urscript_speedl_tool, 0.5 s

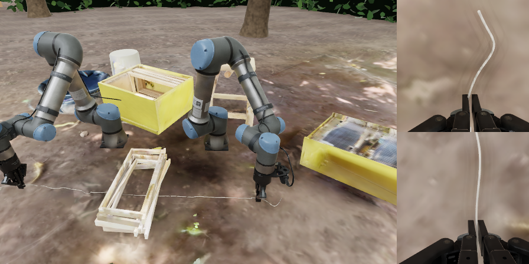R -805 811 814, 1 100 1, 6 -1 100, 6. L 261 824 749, 0 100 0, -6 0 -100, 5. Camera 854, 0 54 84, 100 0 0

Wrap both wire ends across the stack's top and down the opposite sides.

speedl(in_tool([-0.005, 0.008, -0.056, 0.01, 0.10, -0.04]), a=5) # right
rq_move(255) # right
speedl(in_tool([-0.004, 0.000, -0.022, 0.00, 0.00, 0.01]), a=5) # left
rq_move(255) # left
